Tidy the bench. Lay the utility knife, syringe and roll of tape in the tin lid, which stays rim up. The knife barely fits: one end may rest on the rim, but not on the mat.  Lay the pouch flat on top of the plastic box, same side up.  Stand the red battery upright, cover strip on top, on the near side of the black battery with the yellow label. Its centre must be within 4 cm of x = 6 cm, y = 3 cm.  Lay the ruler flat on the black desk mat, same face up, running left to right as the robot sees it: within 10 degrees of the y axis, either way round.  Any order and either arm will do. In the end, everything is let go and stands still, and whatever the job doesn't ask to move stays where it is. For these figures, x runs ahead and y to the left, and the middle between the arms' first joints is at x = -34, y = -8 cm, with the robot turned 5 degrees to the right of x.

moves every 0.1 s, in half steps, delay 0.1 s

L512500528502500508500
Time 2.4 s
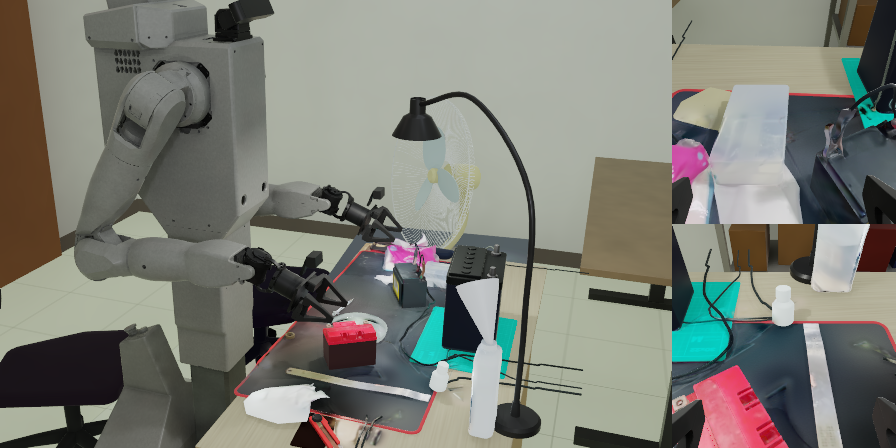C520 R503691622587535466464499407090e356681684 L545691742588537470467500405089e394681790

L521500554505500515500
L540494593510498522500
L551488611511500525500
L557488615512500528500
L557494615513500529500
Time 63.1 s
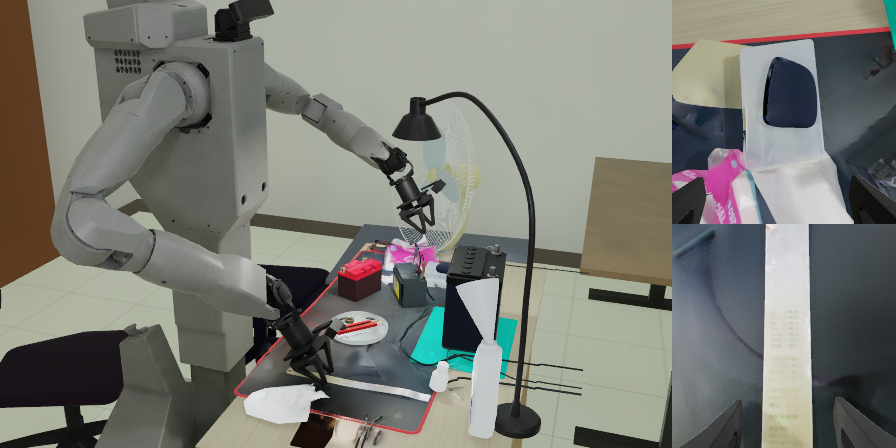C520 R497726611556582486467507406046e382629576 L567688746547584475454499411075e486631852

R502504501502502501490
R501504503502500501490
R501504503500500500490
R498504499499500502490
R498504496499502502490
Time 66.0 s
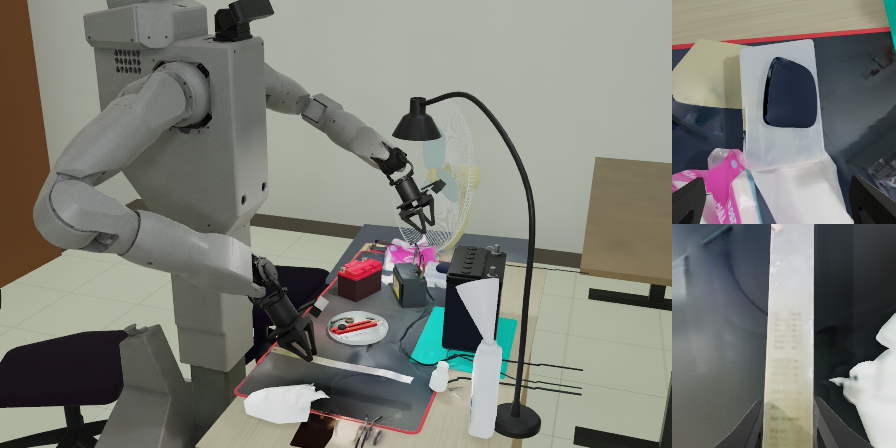C520 R486713614555582485466506406026e376619573 L567688746547584475454499411075e486631852

R503490506
R507492509
R507492509
R507492509
R504494505
R502498504
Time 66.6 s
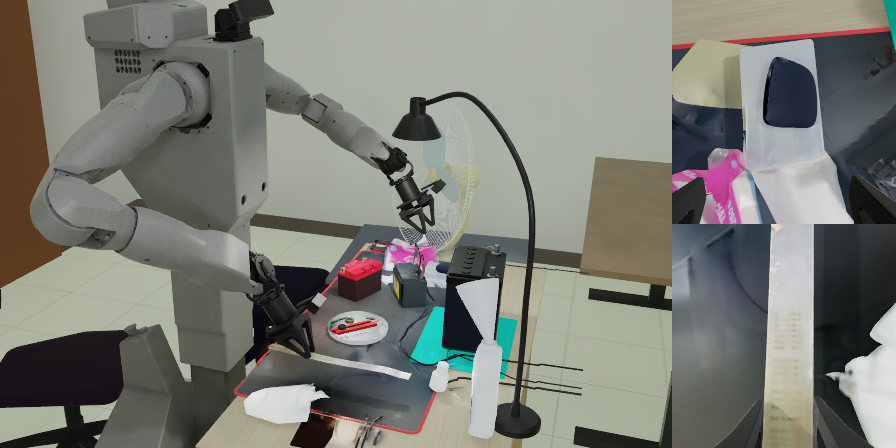C520 R487713614555582485466506406026e375617572 L567688746547584475454499411075e486631852

R502498504
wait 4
R496500511500482500500
R491500523500464500500
R482502527499450502500
R475504522496444502500
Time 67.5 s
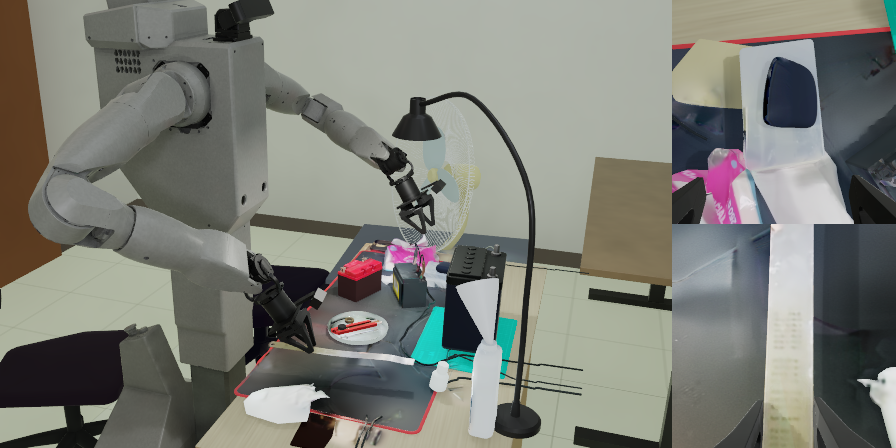C520 R486713621558581501488509401026e374615572 L567688746547584475454499411075e486631852

R482500519496444502500
R483500520496444502500
R486502520497444501500
R483504520497444501500
R482506522496444502500
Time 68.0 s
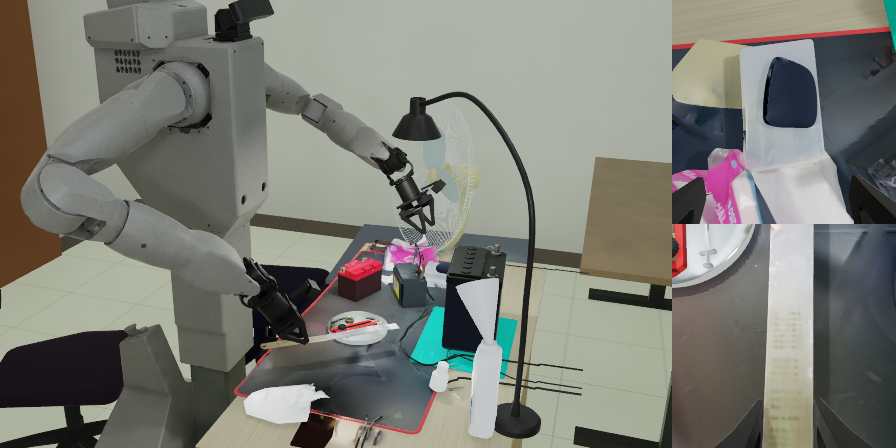C520 R481712630551580531542509410026e373611571 L567688746547584475454499411075e486631852

R487504522495444501500
R489504523496446500500
R489506526498446499500
R491508532500444500500
R493506531500444500500
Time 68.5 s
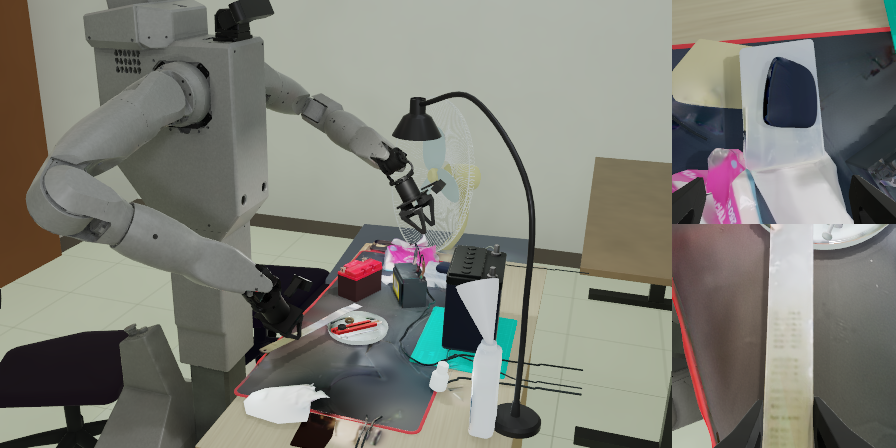C520 R475714637527582551582508443026e376614571 L567688746547584475454499411075e486631852

R499518530499448497500e529546510
R501530526499452497500e531554514
R493550519500472500500
R488560516502492504500
R493542508
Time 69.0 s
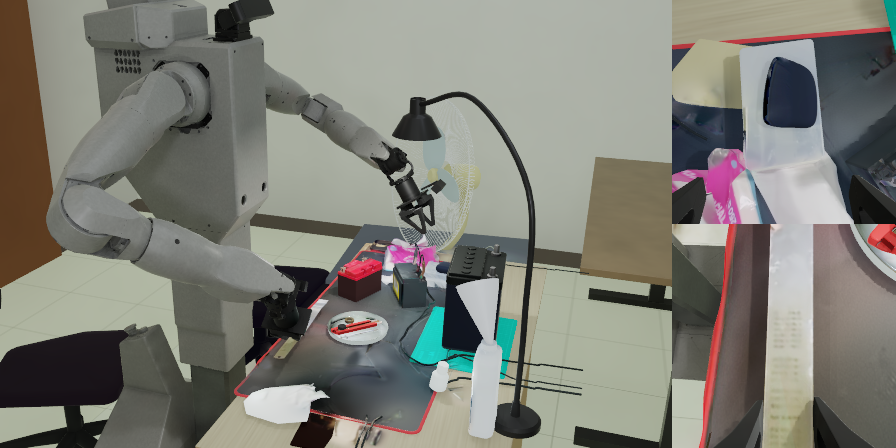C520 R475721644510581558596507473026e382622573 L567688746547584475454499411075e486631852

R498524499
R502514497
R502514497
R502512497
R500510500
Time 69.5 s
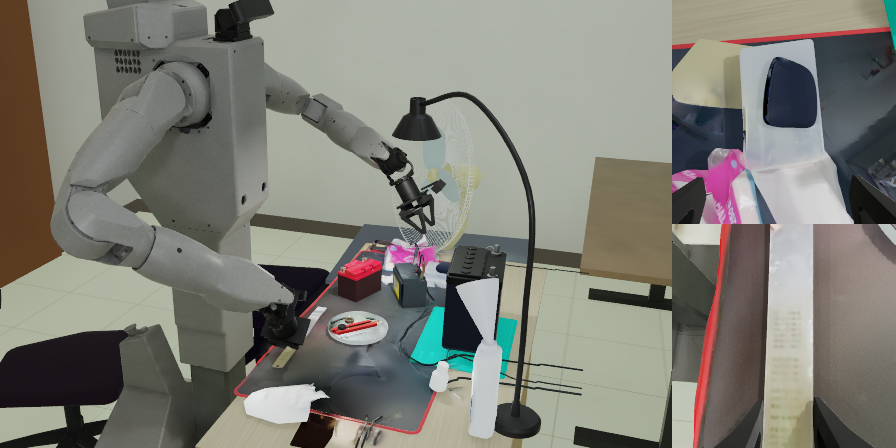C520 R475724642511581557596507472026e383625574 L567688746547584475454499411075e486631852

R499508502500500500514
R497506501500500500513
R498506499500500500508
R497506498
R497506498
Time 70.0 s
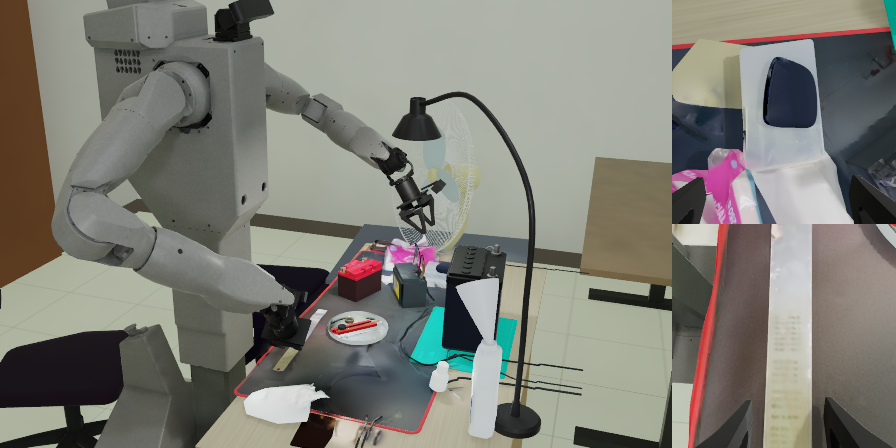C520 R475725643511581557596507472038e383625574 L567688746547584475454499411075e486631852

R497504501
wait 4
R498478492
R496456486
R492422470
R493396449
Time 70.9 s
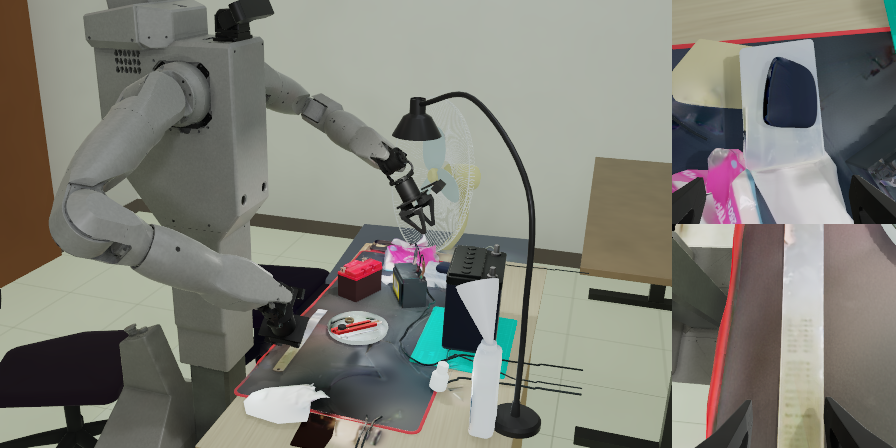C520 R472719642509580559596508473038e380620573 L567688746547584475454499411075e486631852

R494388436
R489392433
R486416450
R487436462
R494464478
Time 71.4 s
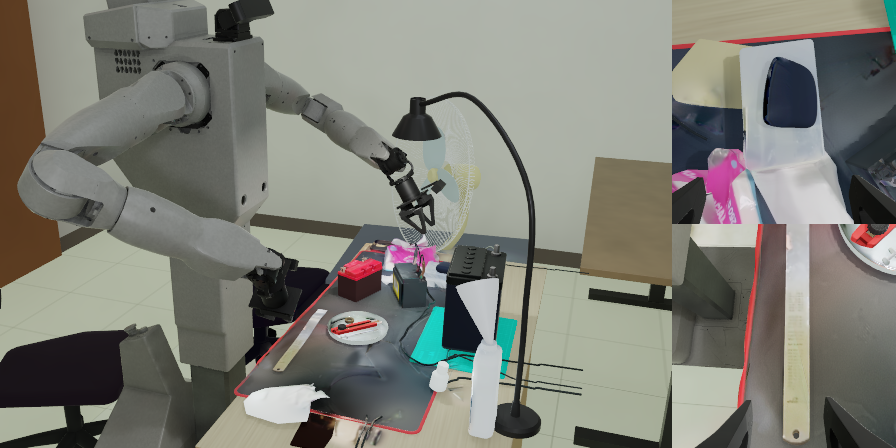C520 R470697628511582556595507471038e373604569 L567688746547584475454499411075e486631852

R502484497
R502494504
R502494504
R502494504
R502494504
R502494504
R502496501
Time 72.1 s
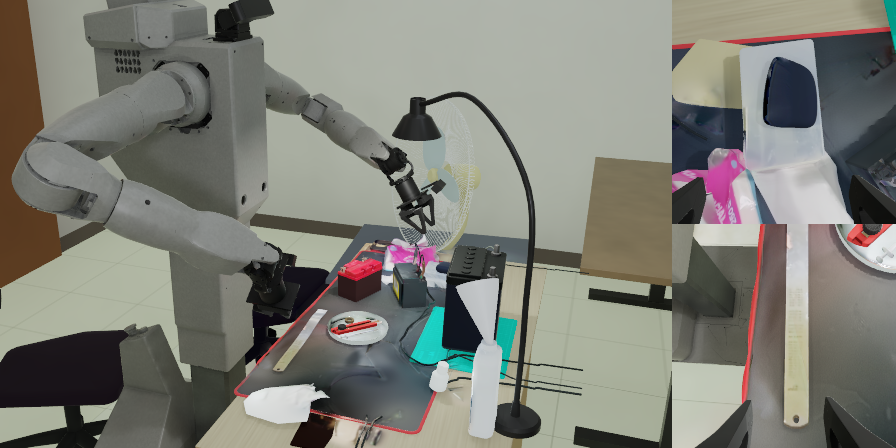C520 R469695628511582557596507472038e371601569 L567688746547584475454499411075e486631852

hold
hold
hold
hold
hold
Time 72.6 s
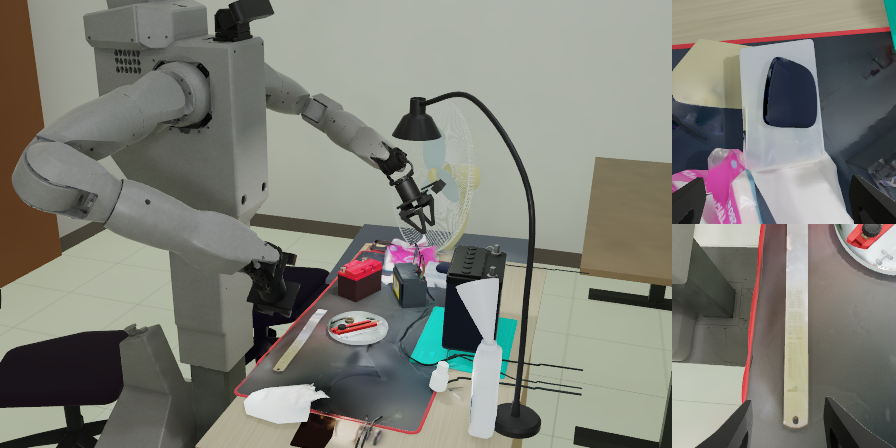C520 R470695628511582557596507472038e371601569 L567688746547584475454499411075e486631852

hold
hold
hold
hold
hold
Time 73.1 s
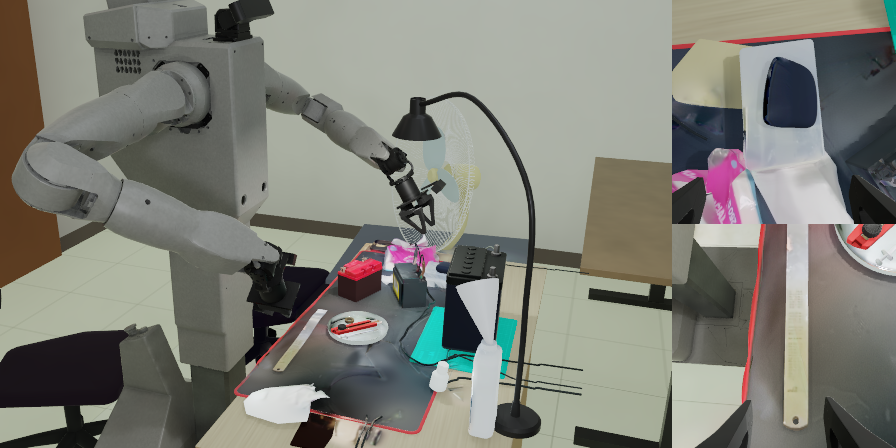C520 R470695628511582557596507472038e371601569 L567688746547584475454499411075e486631852

hold
hold
hold
hold
hold
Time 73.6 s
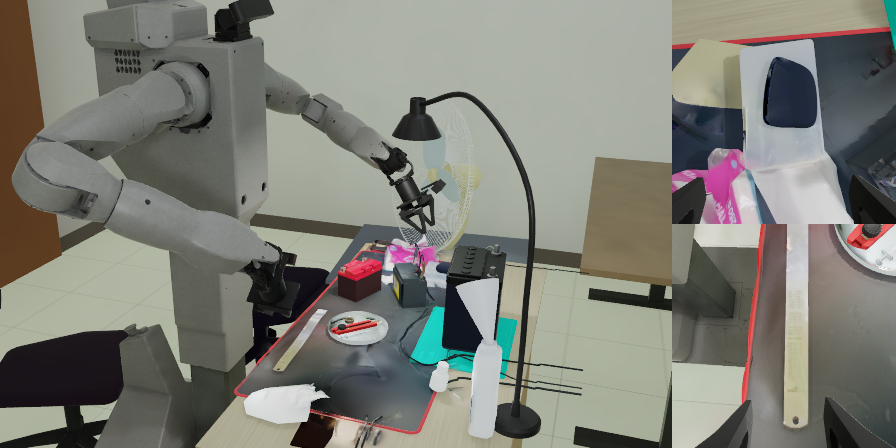C520 R470695628511582557596507472038e371601569 L567688746547584475454499411075e486631852

done
